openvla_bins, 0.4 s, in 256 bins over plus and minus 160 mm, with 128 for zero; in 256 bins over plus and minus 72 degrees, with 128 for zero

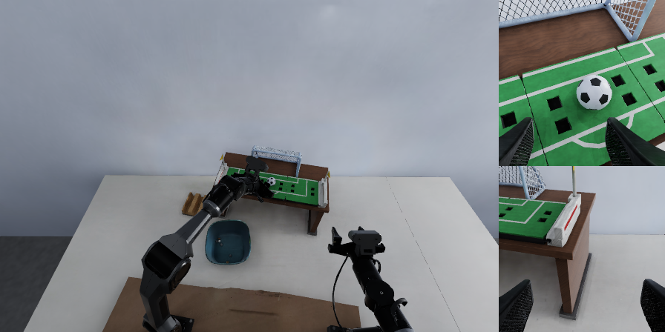R 320 213 773, -1 -47 88, 100 0 1, 80. L 42 65 902, 41 1 91, 83 42 -37, 56. Camera 987, 1 -66 -75

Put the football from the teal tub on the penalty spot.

128 128 128 128 128 128 206 47 148 121 111 120 113 144
